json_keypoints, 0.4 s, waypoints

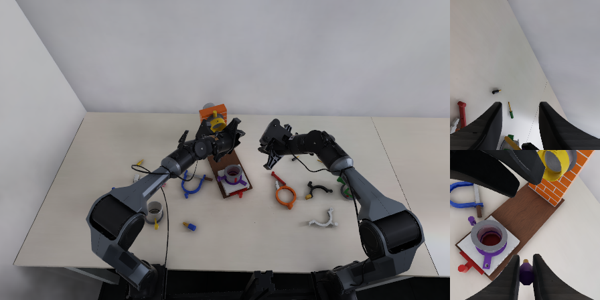R 372 -72 239, 42 56 -72, 87 -46 15, 10. L 404 10 252, 62 -58 -53, 36 -39 85, 31. Camera -117 41 929, 57 2 -82, 3 -100 0
{"right": {"points": [321.6, -138.6, 325.1, 358.6, -64.7, 236.9, 385.0, -78.6, 241.4]}, "left": {"points": [329.7, 80.1, 315.9, 412.9, 0.6, 273.5, 394.5, 20.3, 230.6]}}

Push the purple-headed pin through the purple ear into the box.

{"right": {"points": [329.1, -102.7, 281.7, 354.3, -42.0, 180.8, 372.4, -50.5, 182.2]}, "left": {"points": [332.1, 106.2, 294.7, 420.9, 35.4, 248.1, 408.1, 64.4, 207.9]}}
